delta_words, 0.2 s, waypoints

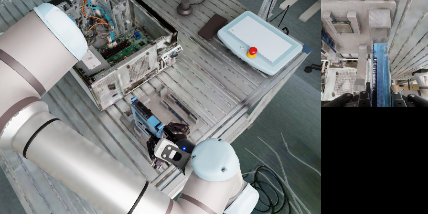R -32 628 256, -61 41 68, -74 0 -67, 29. Camera 770, -1 89 46, 100 2 0

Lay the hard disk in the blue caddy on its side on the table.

R left 3 down 1 near 3 tipnear 1 tipright 1 close 28
